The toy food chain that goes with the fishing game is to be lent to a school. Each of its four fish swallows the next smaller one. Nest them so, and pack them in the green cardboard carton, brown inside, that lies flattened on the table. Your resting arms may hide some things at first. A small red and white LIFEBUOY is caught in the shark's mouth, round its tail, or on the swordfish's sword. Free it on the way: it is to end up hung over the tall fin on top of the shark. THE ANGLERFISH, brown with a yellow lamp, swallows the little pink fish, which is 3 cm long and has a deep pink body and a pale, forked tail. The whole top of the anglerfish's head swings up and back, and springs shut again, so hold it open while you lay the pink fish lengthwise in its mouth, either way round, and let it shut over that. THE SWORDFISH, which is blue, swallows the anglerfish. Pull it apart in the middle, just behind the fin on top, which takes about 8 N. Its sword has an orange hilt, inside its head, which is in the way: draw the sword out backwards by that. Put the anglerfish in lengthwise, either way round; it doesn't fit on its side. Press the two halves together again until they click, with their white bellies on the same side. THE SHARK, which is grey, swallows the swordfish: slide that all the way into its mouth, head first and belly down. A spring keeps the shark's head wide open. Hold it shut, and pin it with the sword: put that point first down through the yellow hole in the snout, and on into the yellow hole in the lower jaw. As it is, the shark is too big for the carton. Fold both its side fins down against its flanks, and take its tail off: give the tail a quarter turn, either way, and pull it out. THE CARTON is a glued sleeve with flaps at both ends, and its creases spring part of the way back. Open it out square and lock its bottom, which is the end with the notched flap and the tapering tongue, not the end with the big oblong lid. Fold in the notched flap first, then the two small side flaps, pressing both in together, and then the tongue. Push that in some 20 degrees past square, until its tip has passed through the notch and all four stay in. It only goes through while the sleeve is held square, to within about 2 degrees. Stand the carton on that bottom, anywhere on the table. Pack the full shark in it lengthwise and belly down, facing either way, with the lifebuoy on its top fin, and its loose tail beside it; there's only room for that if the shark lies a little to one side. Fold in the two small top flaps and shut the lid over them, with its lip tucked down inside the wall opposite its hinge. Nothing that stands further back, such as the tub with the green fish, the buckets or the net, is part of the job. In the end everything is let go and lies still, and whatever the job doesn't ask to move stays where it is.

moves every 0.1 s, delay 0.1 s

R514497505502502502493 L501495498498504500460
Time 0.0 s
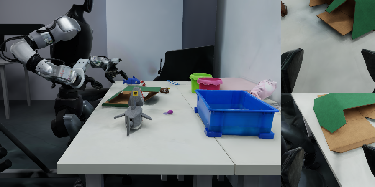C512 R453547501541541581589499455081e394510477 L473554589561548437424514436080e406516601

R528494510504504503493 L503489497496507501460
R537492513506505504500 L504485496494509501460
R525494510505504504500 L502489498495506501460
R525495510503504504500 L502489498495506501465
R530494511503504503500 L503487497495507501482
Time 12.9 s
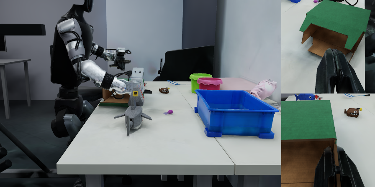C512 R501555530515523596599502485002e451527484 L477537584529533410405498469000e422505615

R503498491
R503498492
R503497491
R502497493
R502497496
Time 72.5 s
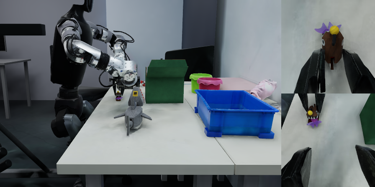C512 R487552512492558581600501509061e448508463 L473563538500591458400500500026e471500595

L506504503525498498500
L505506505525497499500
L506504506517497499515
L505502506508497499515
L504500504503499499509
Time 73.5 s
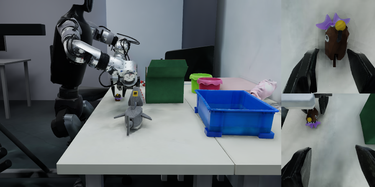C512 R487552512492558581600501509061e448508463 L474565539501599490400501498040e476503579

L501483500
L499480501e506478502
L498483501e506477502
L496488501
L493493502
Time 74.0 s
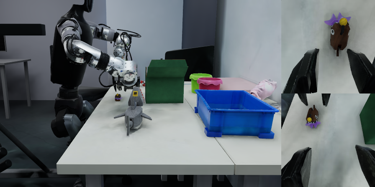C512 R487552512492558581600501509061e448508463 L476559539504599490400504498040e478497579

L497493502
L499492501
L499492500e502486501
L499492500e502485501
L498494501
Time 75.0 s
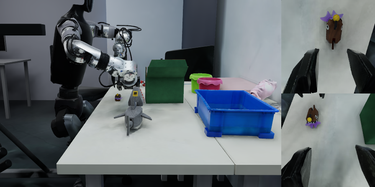C512 R487552512492558581600501509061e448508463 L474554540502599490400502498040e479491579

R500500500500500500460 L498514495499501500500
R500500500500500500460 L497528491499502500500
R500500500500500500460 L499529490
R500500500500500500472 L504523496
R500500501500500500486 L504518499
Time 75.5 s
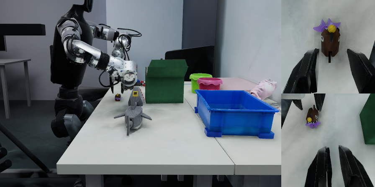C512 R487552512492558581600501509007e448508463 L473561538501599489400501500040e479496577

L502512500500500499481
L502506500500500500481
L501502500500500500489
L501502500500500500495
L501502500500500499495
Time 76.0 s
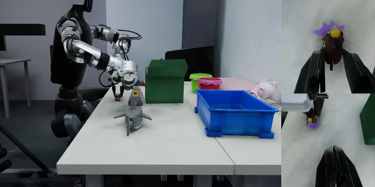C512 R487552512492558581600501509000e448508463 L473565537501599489400501500026e478498577

L501502500500500499495
L500499500492500500505
L500496500484500500500
L498495500478502500500
L497494497476504500500
L496495495475504500500
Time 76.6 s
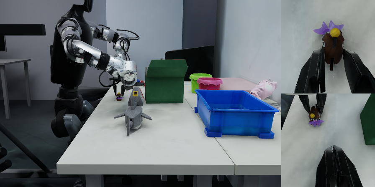C512 R487552512492558581600502509000e448508463 L474564539502597475400501497026e476498586

L496495494475504499500
R491505510496502500500 L497495494477504499500
R482510521493504500500 L496496496481504499500
R474514527490504500500 L497496496483503500500
R480512520493503500500 L499497497489502499500
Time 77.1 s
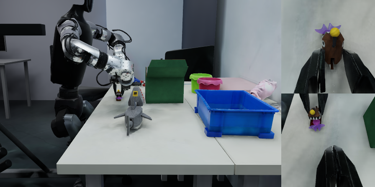C512 R484553517495561579600502505000e447507462 L474563539501582443400500499026e467498601

R484510516493503499500 L499498499490502499500
R485510514493503499500 L499498499491502500500
R484510514493502500500 L499499501491501500500
R486510511494502500500 L499498500493501500500
R488508510495502500500 L499499501494500500500
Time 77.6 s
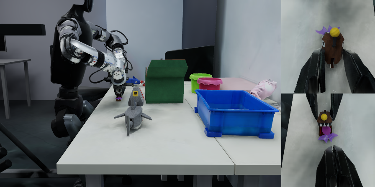C512 R477557524499568573600501500000e445508462 L474562539501573431400501500026e463500605

R490507508496501500500 L498499500495501500500
R492506506497501500500 L499500501496501500500
R493505505 L499499501
R493504504498500500500 L499500501498500500500
R494504503 L498500501
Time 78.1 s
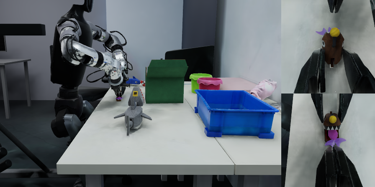C512 R474559528501571571600501497000e445509462 L474562539501568427400501500026e461501606

R496503501 L498500502491500501500
R498502501 L499498502483500501500
R498502500 L501497503477501500500
R498502500 L501497504476501499500
R498502500 L502497503485501498500e488518499
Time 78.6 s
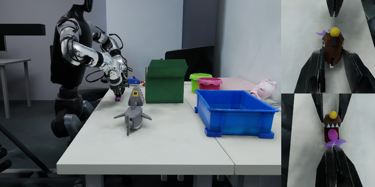C512 R473559528501572570600502497000e446510463 L473562539499552415400499500026e457504607

L503497502493500498500
L502498501
L502499500
hold
hold
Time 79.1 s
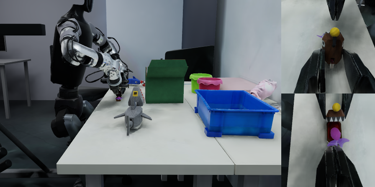C512 R473560528500572569600501498000e445510463 L474561540500544410400500500026e454508607

hold
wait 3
R504506506507500500500
R507513512514500500500
R507514512512500500500
R505512507506500499500
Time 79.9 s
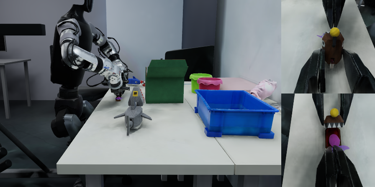C512 R474562532501564577600502498000e445513465 L473561540500543410400500500026e454509607

R501506505
R500504505
R499502505
R499503505
R500502502
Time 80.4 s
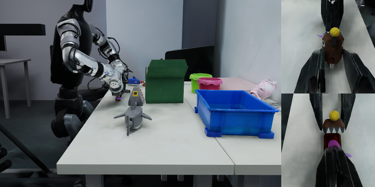C512 R474564535500561579600501498000e445516467 L473561540500543410400500500026e454509607

hold
R501496494498500500500
R501491489497500500500
R501485481495500500500
R500479478494500501500
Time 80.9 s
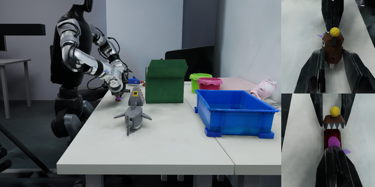C512 R474563532501564577600500498000e445515466 L473561540500543410400500500026e454509607

R500485484496500501500
R499491496
R501496501
R501498500
hold
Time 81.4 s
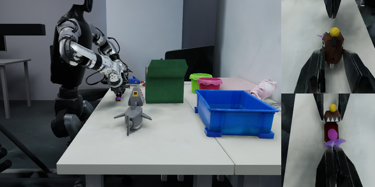C512 R474559527501567574600500499000e444510462 L473561540500543410400500500026e454509607

hold
hold
hold
hold
hold
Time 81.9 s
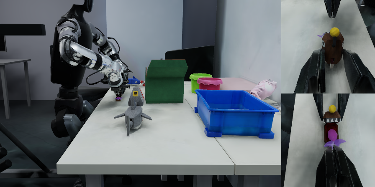C512 R474559528500567574600501499000e444510463 L473561540500543410400500500026e454509607

R501506505
R502512509
R502515511501500500500
R502515507
R501510505
R500507505
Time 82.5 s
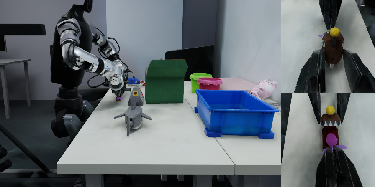C512 R475562531500565576600503498000e445514465 L473561540500543410400500500026e454509607

R500506506
R500505505
R499505504
R499504505
R498503507
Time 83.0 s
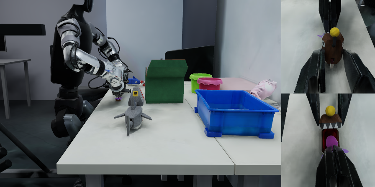C512 R475564533500565576600502498000e446516467 L473561540500543410400500500026e454509607

R498503507
R498502505
R498501503
R498501502
R498501502
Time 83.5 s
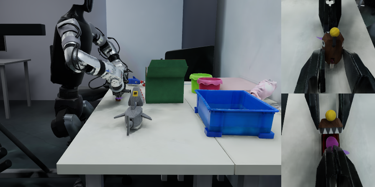C512 R475565535500566575600502498000e447516468 L473561540500543410400500500026e454509607

R498501502
R498501502
R498501502
R498501501
hold
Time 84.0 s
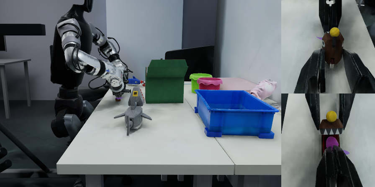C512 R475565535501566575600501498000e447517468 L473561540500544410400500500026e454509607

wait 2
R499500501
R499499503
R499495502
R500490500
R501487492
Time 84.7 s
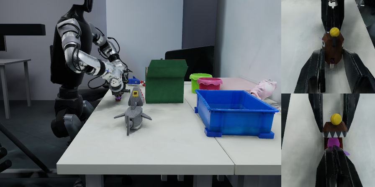C512 R474565536500566575600502499000e447517468 L473561540500543410400500500026e454509607

R503487488
R503488487500501499500
R502489491
R502490492
R502492494
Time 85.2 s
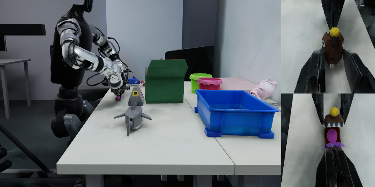C512 R474562531500568574600501499000e445513465 L473561540500543410400500501026e454509607

R503493494
R503493495
R503493494
R502493494
R502494496
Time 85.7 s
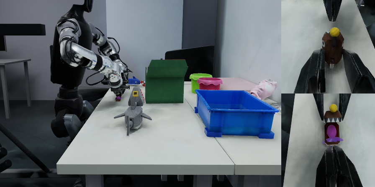C512 R474560528500568574600501499000e444511463 L473561540500543410400500501026e454509607

R503495499
R503496500
R503497499
R503497499
R503497499
R502498499
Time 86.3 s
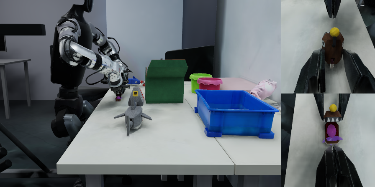C512 R474559527500567574600501499000e444510462 L473561540500543410400500501026e454509607

hold
hold
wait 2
Le488508502
Le476517503
Le469523500
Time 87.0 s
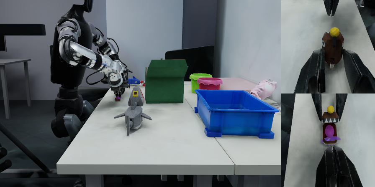C512 R474558527501567574600501498000e444510462 L472561540499543410400498500026e452510607

L506498502502500497500e469523496
L505499503e468525491
L503499503e467527486
L503502507e469525484
L500504508502498502500
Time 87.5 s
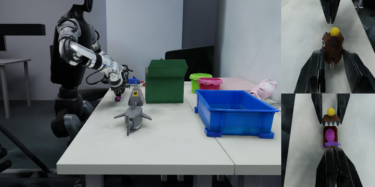C512 R474559527501567574600501498000e444510462 L473560538498541409400501502026e441520605

L499504508502498502500
L497504506501498503500
L496504503500498503500
L498502501
hold
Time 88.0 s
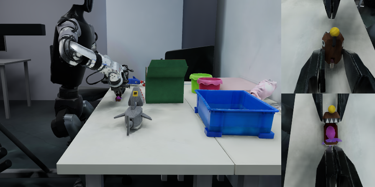C512 R474559527501567574600501498000e444510462 L474561540500543410400500501026e437523602

hold
hold
hold
hold
hold
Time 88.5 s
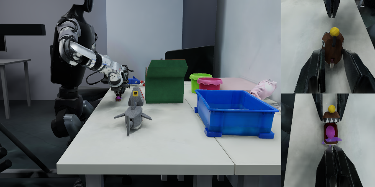C512 R474559527501567574600501498000e444509462 L473561540500543410400500500026e436523602

R509495490502498500540 L499501500506500500500
R519490479504496500540 L499501500512500501500
R525487473506495500540 L498502500515500501500
R526486472507495499531 L499502498515500500500
R527485471507495499518 L499503498516500500500
R527485472507495499507 L499503498516500500500
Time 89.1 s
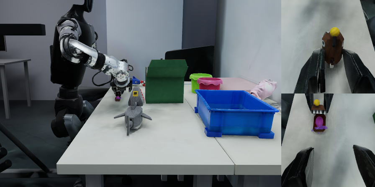C512 R482555518495562578600502505057e445508462 L473561539499557418400499501026e438522603

R518490482505497499500 L499504499519499500500
R509495491 L500505500522499500500
R503497497 L499505500524499500500
R503497500 L498507501525499500500
R503497500 L498508502525499500500
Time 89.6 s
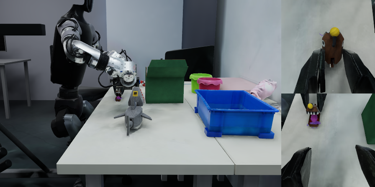C512 R486552512492558581600502509061e448508463 L473561537499578438400500501026e447521600

R503498500 L497509504526498501500
R503498500 L498508505518498500517
R502499500 L498506506509498500517
L500504506503499500511
L502501502
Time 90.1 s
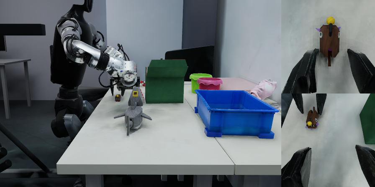C512 R487552512492558581600501509061e448508463 L472563538499591459400499500041e457521592

L503500501
L503500500
L503500500
L502485504497500499500
L501471508494500500500
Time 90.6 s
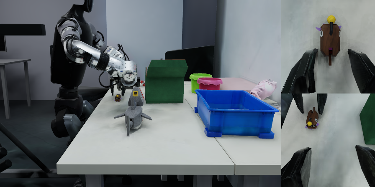C512 R487552512492558581600501509061e448508463 L473563538499591459400500500042e456521593

L500463509491500500500
L496470517490497498522
L495477528490494496522
L496478532489493493512
L501480519491496493500
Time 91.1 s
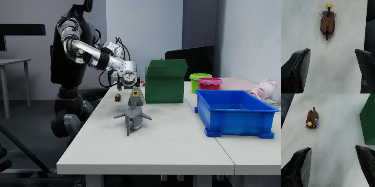C512 R487552512492558581600501509061e448508463 L471553548504587450400501494063e448517603

L503479519491496492500
L502480525492495492500
L499480535492493493500
L504481523493496492500
L505481525494495492500
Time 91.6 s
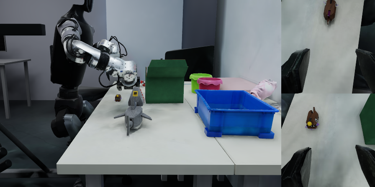C512 R487552512492558581600501509061e448508463 L469547559514580442401506484064e429512612

L504481530493493493500
L501480537492491494500
L503484527495493495500
L502484528495493495500
L500485532494492496500
